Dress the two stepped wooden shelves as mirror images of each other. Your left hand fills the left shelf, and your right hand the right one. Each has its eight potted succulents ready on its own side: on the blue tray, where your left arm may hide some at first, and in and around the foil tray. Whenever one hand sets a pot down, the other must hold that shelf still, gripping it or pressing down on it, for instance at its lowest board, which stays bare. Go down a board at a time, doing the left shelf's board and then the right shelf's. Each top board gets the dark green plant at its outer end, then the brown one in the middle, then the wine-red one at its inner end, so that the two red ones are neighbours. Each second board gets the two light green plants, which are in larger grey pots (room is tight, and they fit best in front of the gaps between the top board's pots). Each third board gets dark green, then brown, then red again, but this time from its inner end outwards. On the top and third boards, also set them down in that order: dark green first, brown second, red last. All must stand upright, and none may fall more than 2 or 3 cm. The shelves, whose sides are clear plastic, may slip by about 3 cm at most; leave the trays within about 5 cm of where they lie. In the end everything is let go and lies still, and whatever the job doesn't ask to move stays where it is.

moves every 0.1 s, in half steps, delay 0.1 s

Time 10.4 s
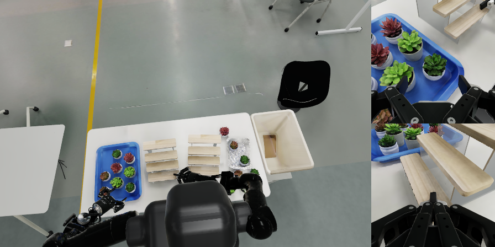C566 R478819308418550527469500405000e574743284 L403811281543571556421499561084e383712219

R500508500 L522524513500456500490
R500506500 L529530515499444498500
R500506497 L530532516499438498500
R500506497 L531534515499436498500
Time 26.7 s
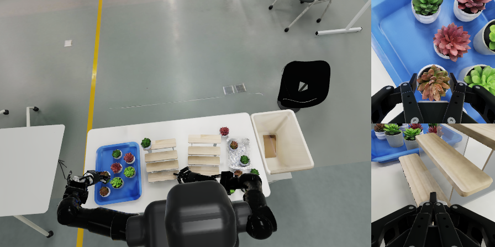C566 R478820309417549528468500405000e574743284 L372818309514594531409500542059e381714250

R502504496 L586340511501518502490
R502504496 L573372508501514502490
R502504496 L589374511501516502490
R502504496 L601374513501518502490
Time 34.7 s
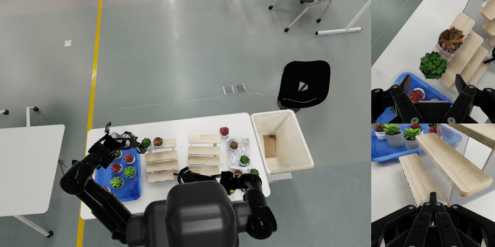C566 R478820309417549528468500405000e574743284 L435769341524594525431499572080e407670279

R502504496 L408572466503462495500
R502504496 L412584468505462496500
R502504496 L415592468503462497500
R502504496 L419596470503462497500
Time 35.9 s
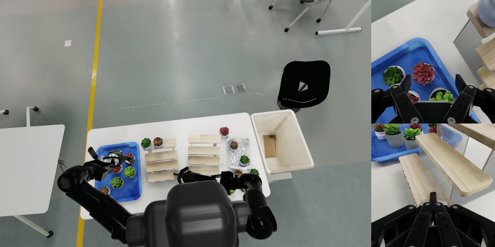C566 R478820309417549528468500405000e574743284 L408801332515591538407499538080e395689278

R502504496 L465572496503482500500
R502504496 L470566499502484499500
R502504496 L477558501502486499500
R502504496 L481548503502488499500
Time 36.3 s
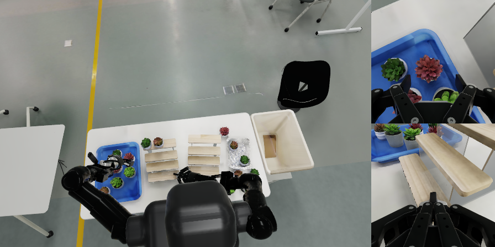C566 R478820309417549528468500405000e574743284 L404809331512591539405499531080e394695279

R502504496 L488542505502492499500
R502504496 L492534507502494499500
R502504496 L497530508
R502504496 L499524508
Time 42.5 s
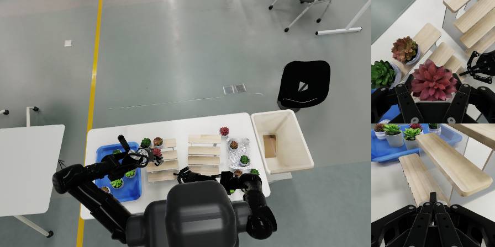C566 R478820309417549528468500405000e574743284 L461771328528591531428499569070e404673280

R502504496 L607482572500540500490
R502504496 L587488568502534499490
R502504496 L568502576500534500490e580510553
R502504496 L549510579500532500490e577516550
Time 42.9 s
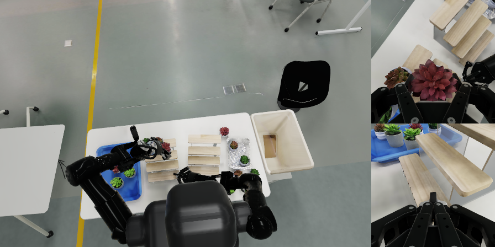C566 R478820309417549528468500405000e574743284 L473769336533591526439500580070e414674287

R502504496 L536516579501530502490
R502504496 L521516564501524502490
R502504496 L513520555501520502490
R502504496 L505524546501518502490
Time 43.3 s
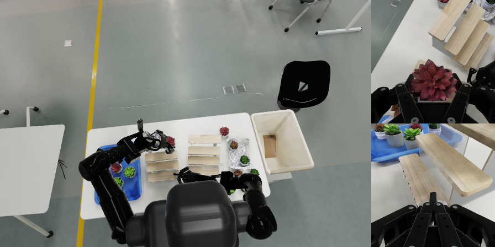C566 R478820309417549528468500405000e574743284 L477770343536591523447500585070e420676292

R502504496 L501526541501514502490
R502504496 L499526535501512502490e534520521
R502504496 L496522530501510502490e531516518
R502504496 L497522521501508502490
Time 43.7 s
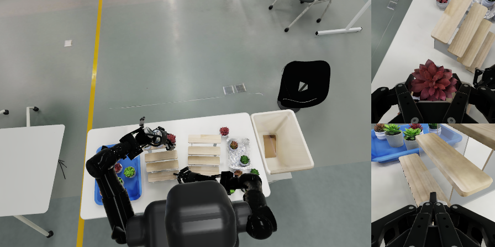C566 R478820309417549528468500405000e574743284 L478773348537590521453499588070e424679295

R502504496 L495520515
R502504496 L496520511
R502504496 L497520508
R502504496 L497520505
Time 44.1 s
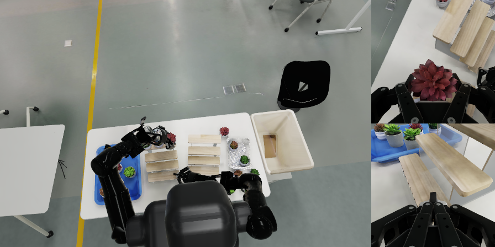C566 R478820309417549528468500405000e574743284 L478775350538591520454499589070e426680296

R502504496 L495516504
R502504496 L495512504
R502504496 L495508504
R502504496 L497504503
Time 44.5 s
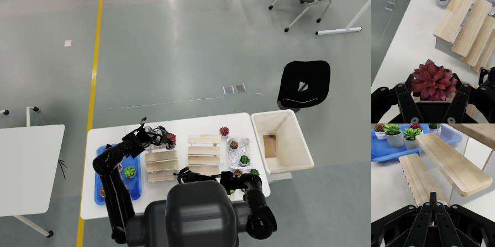C566 R478820309417549528468500405000e574743284 L478777350538591520455499589070e427681297

R502504496 L496502501
R502504496 L496502501
R502504496
R502504496
R502504496
R502504496
R502504496
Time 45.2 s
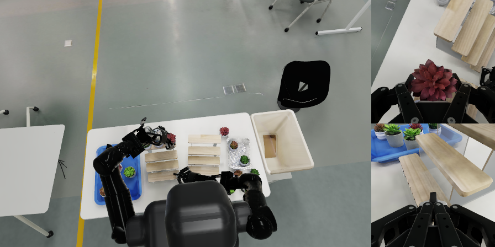C566 R478820309417549528468500405000e574743284 L477778350537591520455499589070e427682297

R502504496
R502504496 L502506499
R502504496 L502512499497500500490
R502504496 L502518499
R502504496 L502520499
R502504496 L503518497
R502504496 L503516497
R502504496 L502512499
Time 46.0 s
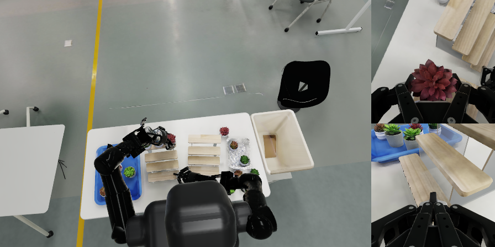C566 R478820309417549528468500405000e574743284 L477780350537591519455499589070e427683297

R502504496 L502508499
R502504496 L503506500500500500514
R502504496 L503504500500500500507
R502504496
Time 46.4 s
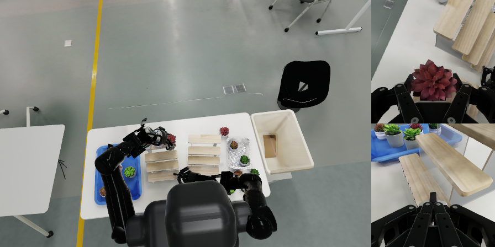C566 R478820309417549528468500405000e574743284 L477781350537591519455500589074e427684298

R502504496
R502504496
R502504496
R502504496
R502504496 L495486497
R502504496 L489472493
R502504496 L481454487
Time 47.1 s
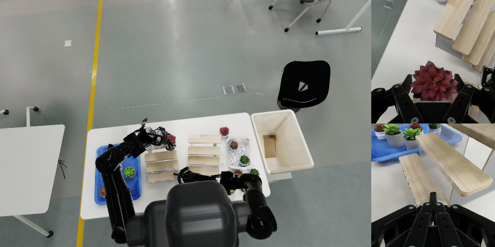C566 R478820309417549528468500405000e574743284 L478781350537591519455500589076e427683298

R502504496 L474440482
R506490495 L472428464503498495500
R512474492 L469420448505494490500
R530452492500504497500 L480432430508492485500
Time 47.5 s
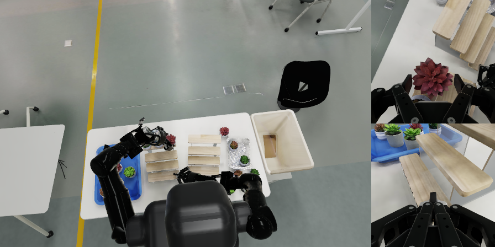C566 R478820308418550527469500405000e575743284 L475774347538590519455500589076e423679294

R546432498502506499500 L491444418510490481500
R566428504502510496500 L509472416511490480460
R586432505502514493500 L523494417511492480460
R594438509501518492500 L533510422511492480460
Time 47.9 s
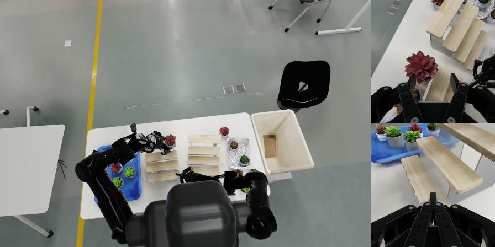C566 R484813308419551529466500406000e582739285 L474770339543587524451500587045e416674289

R607446511499520490540 L545530427510494481460
R614454513498522489540e585438495 L555548432510494481468
R621458515500524487540e584436491 L560562435508494482484e491566529
R600468512498520489540 L552552447507496486500e494560526
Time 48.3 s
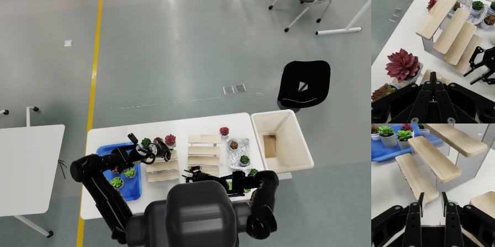C566 R495809308423554534460501409036e591734285 L478773332548583529450499586000e413676288

R601472513498522489538 L556560452507498486500
R607476514497522490524 L562566455505498488500
R616478516495524488509 L567576456505498488500
R597482515497520490500 L555564463505498490500
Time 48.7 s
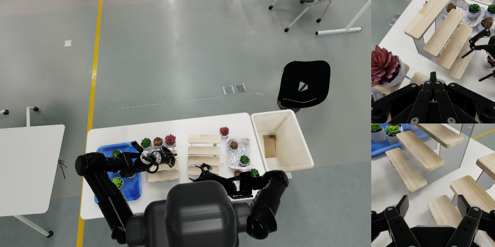C566 R508806310430559541451502413080e599727284 L485781327552579532448499586000e414685293

R600482515497522490500 L558570463505498490500
R605484515495524491500 L561574464503496492500
R615486517494526490500 L567582464503496492500
R597488515495522491500 L556568473503496495500
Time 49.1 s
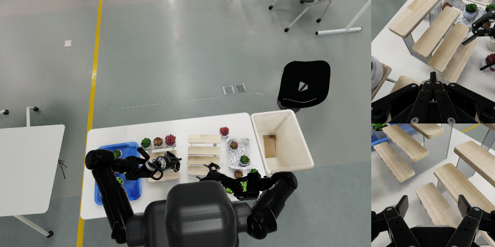C566 R518805311435562545445503417080e605723281 L491789323553578533448499585000e417693297

R601492513493522492500e549460458 L559572470503496495500
R607492514492524491500e547458457 L562576471502494496500
R615494517492526491500 L566584470500492497500
R594492514493522492500 L556570473500494497500
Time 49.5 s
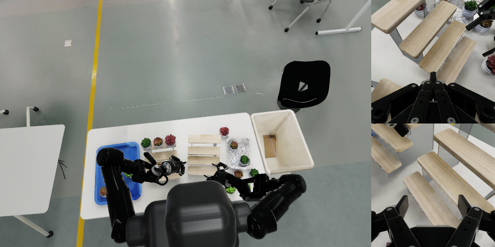C566 R532804313443566549437503423080e611717277 L498798320554576536446499584000e424704300

R600494515493522492500 L553570476500492500500e541592502
R604496516492524494500 L551570477500492500500e539592496
R613496519492526494500 L550572478498492501500
R595496516493522495500 L541560480498492501500
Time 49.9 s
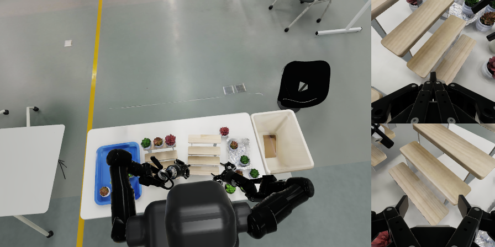C566 R542804315449569551431503428080e614713274 L503806317553576537443500582000e428713301

R599498518492524494500 L532554485498494501500
R605500518492524494500 L526550488e513566484
R615500520489528493500 L521548490e507564481
R597500517492522497500 L515538493
